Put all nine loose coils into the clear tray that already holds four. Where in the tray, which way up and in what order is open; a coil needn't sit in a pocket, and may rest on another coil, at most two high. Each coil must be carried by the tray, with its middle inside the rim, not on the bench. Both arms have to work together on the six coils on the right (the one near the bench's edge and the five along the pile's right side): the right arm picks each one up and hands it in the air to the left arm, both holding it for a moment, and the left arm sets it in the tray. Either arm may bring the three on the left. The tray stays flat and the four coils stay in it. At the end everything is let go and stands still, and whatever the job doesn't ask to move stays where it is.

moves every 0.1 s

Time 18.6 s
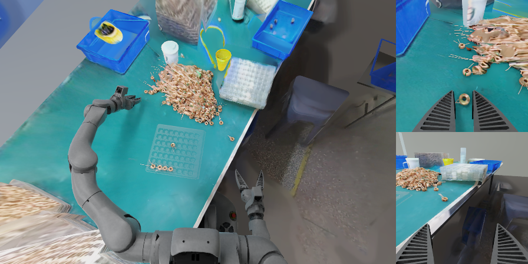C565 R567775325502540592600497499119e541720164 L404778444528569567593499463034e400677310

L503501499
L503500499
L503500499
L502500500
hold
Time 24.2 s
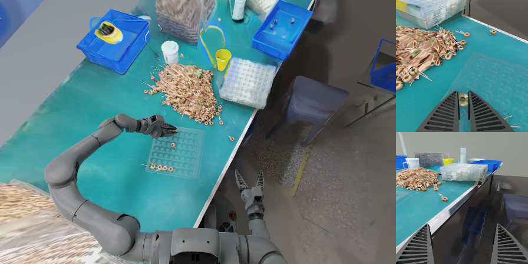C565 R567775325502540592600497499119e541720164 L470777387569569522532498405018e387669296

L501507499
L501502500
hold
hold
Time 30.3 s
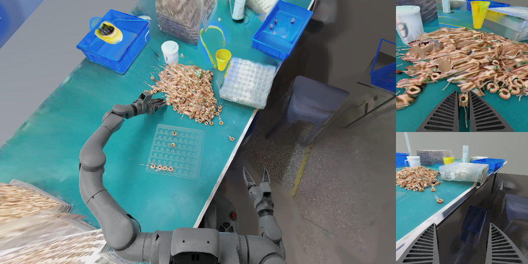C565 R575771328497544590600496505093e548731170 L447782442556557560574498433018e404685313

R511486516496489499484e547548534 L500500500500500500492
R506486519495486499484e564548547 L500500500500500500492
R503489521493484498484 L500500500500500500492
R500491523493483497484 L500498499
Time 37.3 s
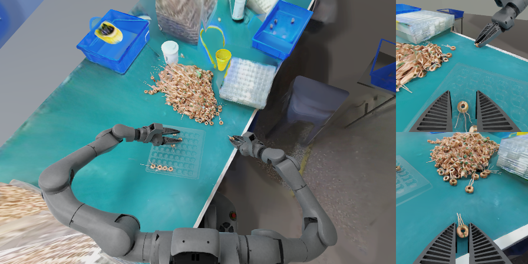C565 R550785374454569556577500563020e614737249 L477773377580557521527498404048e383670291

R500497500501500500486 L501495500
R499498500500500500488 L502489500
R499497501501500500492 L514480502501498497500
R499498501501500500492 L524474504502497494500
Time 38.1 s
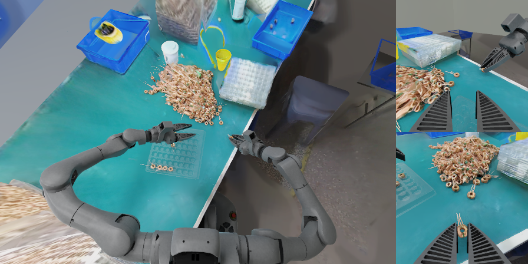C565 R547779373452568555578506562018e613737253 L497760382585540534537499407048e385671294

R480468511492506513490 L543497505503497492500
R477469514491507516490e486502536 L535502503501498494500
R473474515490507517490e487500532 L527504504501498496500
R477479517490508516490 L521505503
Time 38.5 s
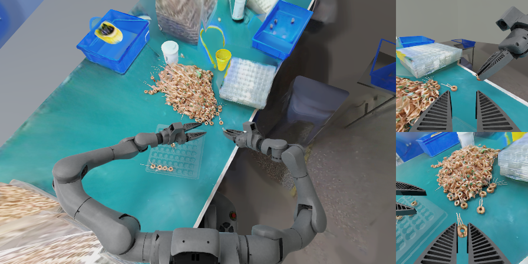C565 R537768378442563552580531551018e607739265 L510760383587533537540498408048e390674301

R473482516489508516490 L515504503
R469486515489507517490e489501518 L511502504
R468489513492506514490e497496511 L505501503
R476489515494507511490 L502500501
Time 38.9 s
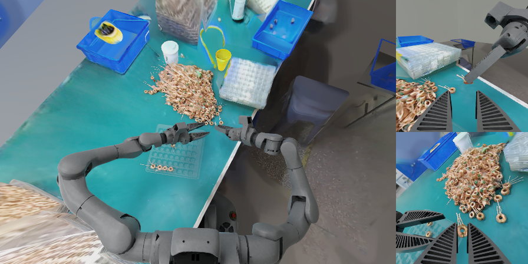C565 R524763382434556549575554538018e602741272 L514761384587533537540498408048e393675303

R481493509497504506490
R485496504
R491498500e503496502
R495498499e505495501
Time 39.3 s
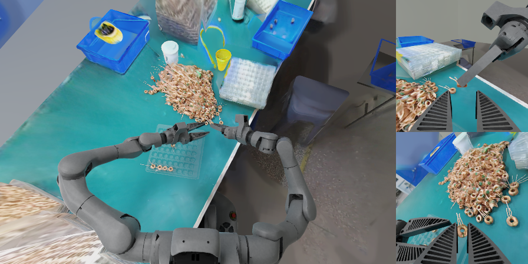C565 R519763384433555550574557536018e601741273 L514760384587533538540498409048e393675303

R500497501
R499498500
hold
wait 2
L502500502
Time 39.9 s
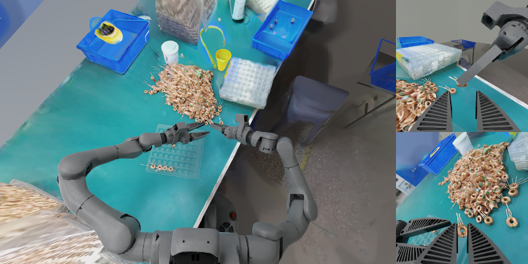C565 R519762384433555550574557536018e602741273 L514760384587533538540498409048e393675304

L504499504
L509500509
L514503511
L515505509
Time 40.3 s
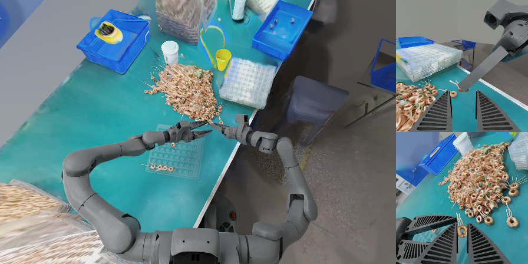C565 R519762384433555550574557536018e602741273 L518761387587533538540498409048e396676307

L514505507
L509504505
L506503503
L503501503
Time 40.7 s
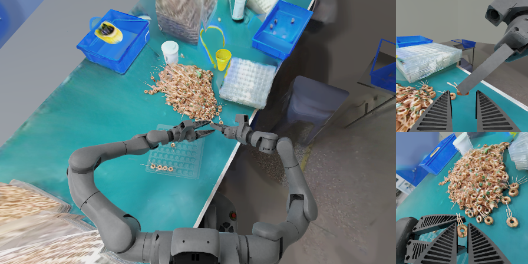C565 R519762384433555550574557536018e602741273 L522763388587533537540498408048e399677309

L501499502
L499499502
L499499502
L499499502
L499499501
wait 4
L500498500500500500492
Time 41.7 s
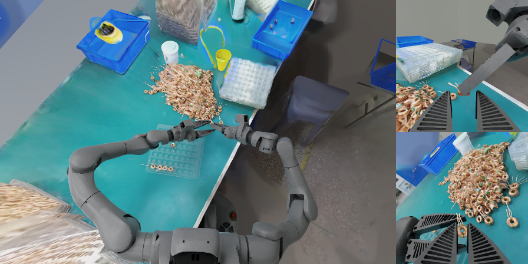C565 R519762384433555550574557536018e602741273 L522762389587533538541498409047e400677309

L500497500500500500492
L500498500500500500484
L500500500500500500484
L500501499500500500484
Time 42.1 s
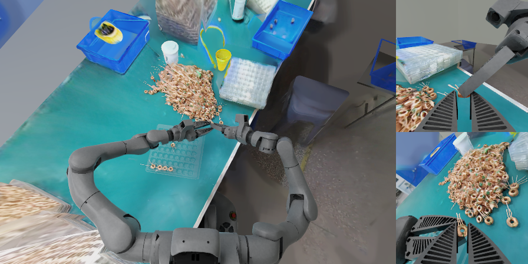C565 R519762384433555550574557536018e602741273 L522761389587532538541498409025e399676309

L500501499500500500484
L500501500500500500487
L499501500500500500488
L499501500500500500492
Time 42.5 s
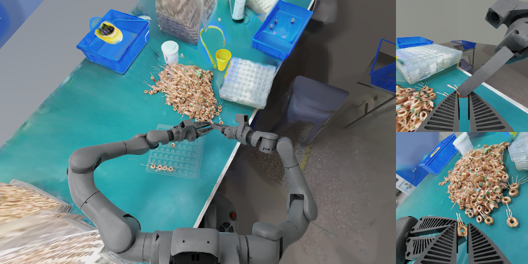C565 R519762384433555550574557536018e602741273 L522761389587532538540498409018e399677309

L499501500500500500492
L499501500500500500492
hold
R500500500499500500514
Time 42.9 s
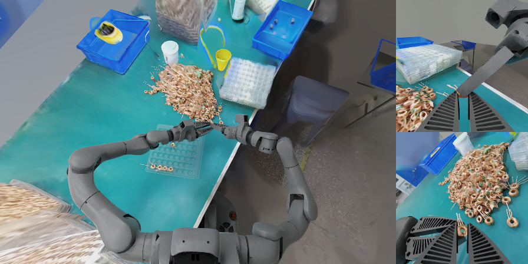C565 R519762384433555550574558536019e602741273 L522761389587532538540498409018e399677309

R500500500499500500510
R500500500500500500508
R501502500
R501502500
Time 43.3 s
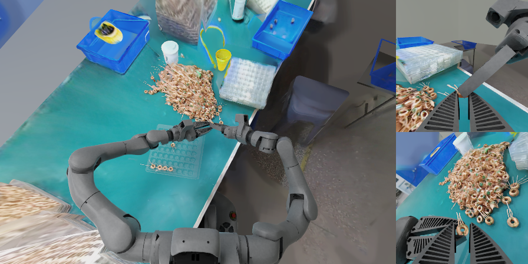C565 R519762384433555550574558536026e602740274 L521761389587532538541498409018e399677309

hold
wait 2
R504496502501499499500 L495501497
R507492504501498498500 L490501495
R509494512504496493500 L478503492499502503490
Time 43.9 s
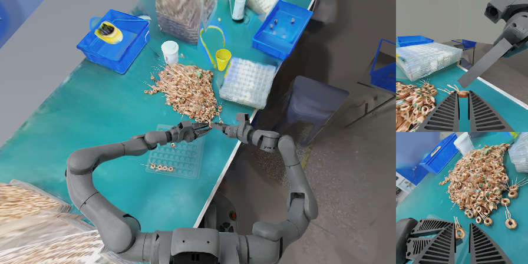C565 R521761385433556549574555538026e602738276 L518763387587533537540498408018e397676308

R509499517507493488500 L468505489498504506490
R504504518509491486500e504477520 L465509491497504507490
R501507517510490485500e506477517 L467511493498504507490
R504507519511490484500 L472516496498504507490
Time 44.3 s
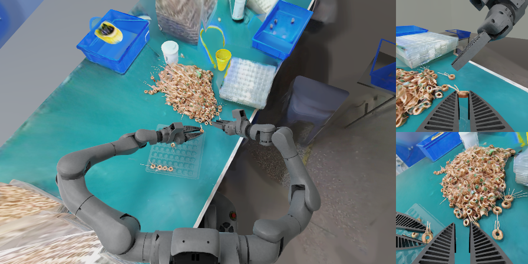C565 R524767391440565547578534553026e603732282 L506768383585543530534498406018e393673303

R499507516511490485500 L476518497498503506490
R494513511510489485500 L484520498498502505490
R492516510510489485500e501488509 L489521499499502503490
R491513511509491488500e501490507 L495517499
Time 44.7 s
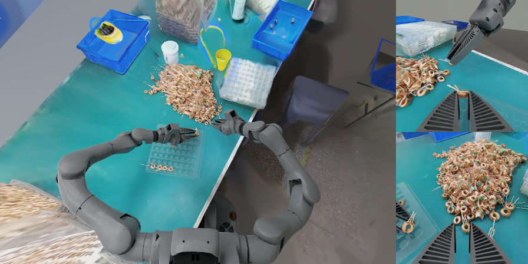C565 R523776395449572547574509567026e602729286 L500776382584548527531499405018e393674304

R495509513509494490500 L499512499
R495508509505497495500 L501505499
R492508504
R496504504
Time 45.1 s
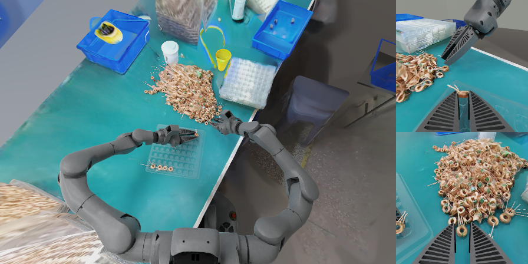C565 R523779398452573549572501570026e601728288 L500779382584548526531498405018e394676304

R498501502
hold
hold
hold
hold
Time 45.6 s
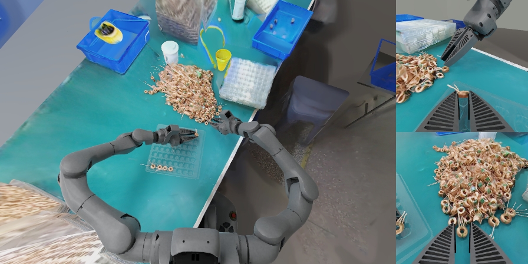C565 R522780399452572549572501570026e601729288 L500778382584548526531498405018e394676305

hold
hold
R499502500 L500500501500500500520
R498504501 L500500500500500500520
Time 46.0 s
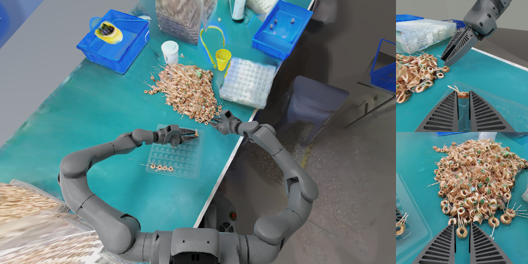C565 R522780399451572549572501570026e601729288 L500778382584548526531498405028e394676305

R498505501 L500500500500500500516
R499505500
R499505499 L500499500
R498506499 L500498500
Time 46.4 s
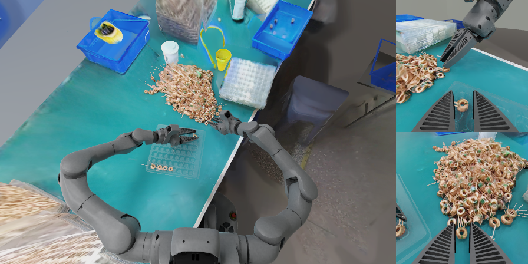C565 R522781399452572549572500570026e601729288 L500778382584548526531499405037e394676305

R498507500 L500498500
R498506500 L499498500
R498506499
R498506499 L499499499
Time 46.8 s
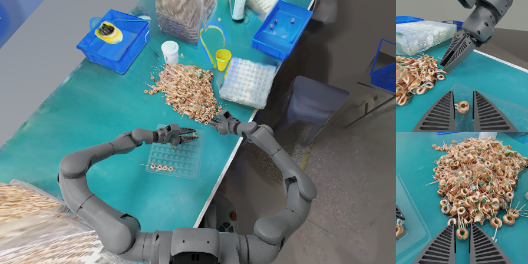C565 R521783400451572549572500570026e600730288 L500777382584548527531499405037e393675304

R499507500e502498500 L499499499
R499506500e502498500
R502500503 L499501499
R502499502 L499502499
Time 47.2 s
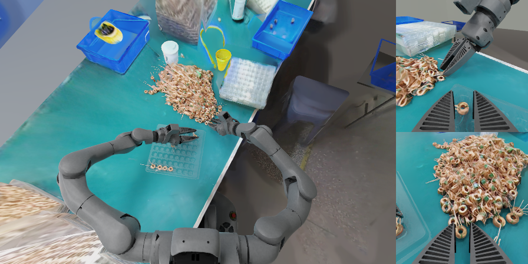C565 R520785400451572549571501570026e600729288 L500776382584548526531499405037e393675304

L499502499
L499502499
L499502499
hold
hold
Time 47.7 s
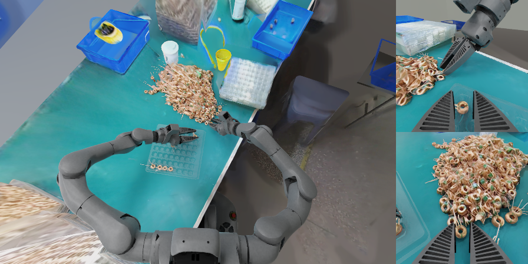C565 R521785400451572549571501570026e600729288 L500777382584548526531499405037e393675304

hold
hold
R498500499500500500492 L500500500499500500513
R496500497500500500492 L500500500500500500513
R496500497500499500485 L499500501500500500507
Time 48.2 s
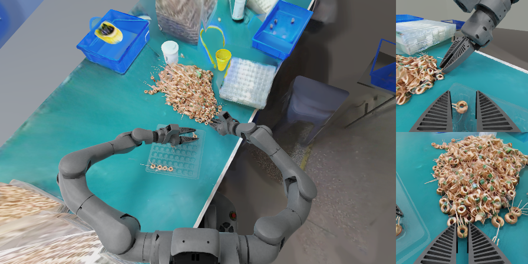C565 R520784400452572549572500570019e600729288 L500777382584548526531498405048e393675304

R497500497500499500488
R498501498500499500488
R499501499500500500492
R500495498499500501492
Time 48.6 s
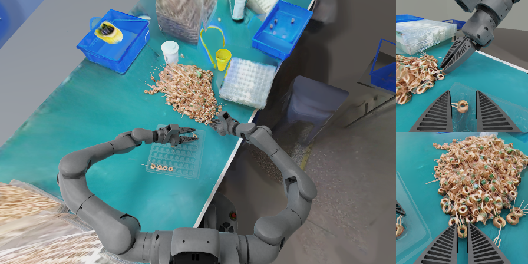C565 R520784399451572549571501570018e600729288 L500777382584548526531498405048e393675304

R500489496499500501492
R501481494496503505490 L501495500
R502476493494506509490 L501491500
R506478492491509512490 L504482501501498498500
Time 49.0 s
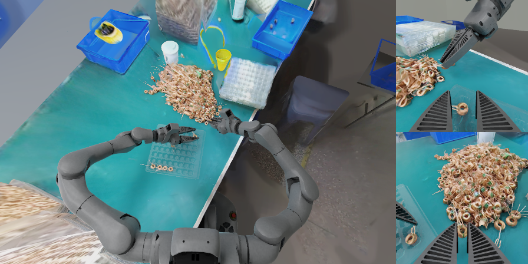C565 R519776398447570548574509567018e601728288 L500775382584548526530498405048e393674304

R508483489488510514490 L506476501502496496500
R509486487487510515490 L511472504503495493500
R509488486487511515490 L515471505503494492500
R509490485488511514490e515499484 L524474508503494492500
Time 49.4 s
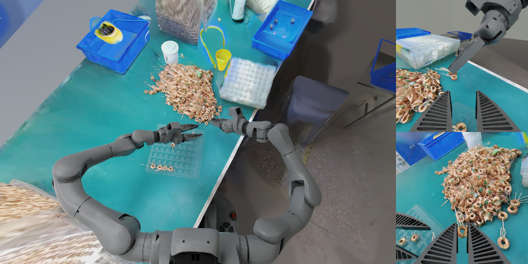C565 R519767393438564546577536552018e603729285 L504765383586540532536499407048e390673301

R508492483488510514490e517498480 L530480509503495492500
R508492486491508511490 L532492509502497495500
R505494486493507509490 L529501508
R499498487496504505490 L524505508
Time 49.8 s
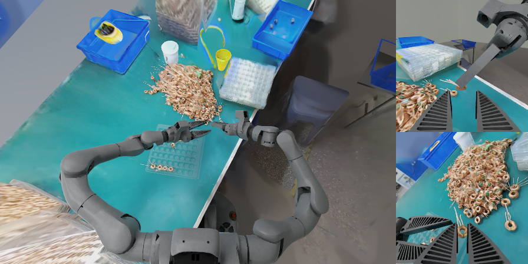C565 R520762386432558545574557537018e609729278 L517760387587533538540499408048e395675306

R497501490498502502490 L519505507
R497500495 L513505505
L509503505
L504501504
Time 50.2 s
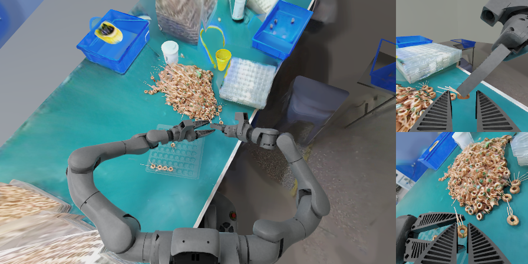C565 R519762384432558545573558535018e609729276 L522762388587533537540498408048e399676309

L501500502
L500499502
L499499502
L499499502
L500499502
hold
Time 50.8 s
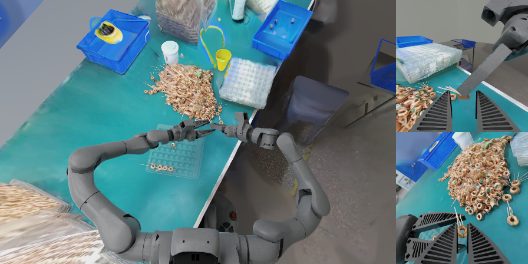C565 R519762384432558545573558535018e609729276 L522762389587533538540498408048e400676309

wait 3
L499502500
L499503499
L499504499
L499505499
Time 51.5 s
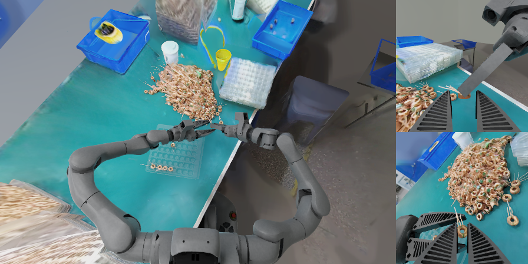C565 R519762384432558545573558535018e609729276 L521762389587533538541498409048e400677309

L499504499
L500503498
L500502498
L500502498
L500502498
L500502498
hold
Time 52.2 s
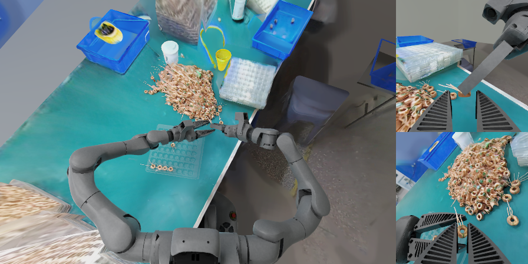C565 R519762384432558545573558535018e609729276 L521763389586533538541498409048e400677309

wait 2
L500501498500500499492
L501502498500500499492
L500502499500500500484
L499501500500500500484
